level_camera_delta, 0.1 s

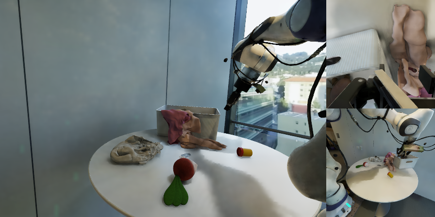R 346 126 910, -41 90 16, -48 -6 -87, 53. Camera 331, 1 15 99, 100 -4 0

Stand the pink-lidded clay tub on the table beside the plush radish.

R483502544491515489499
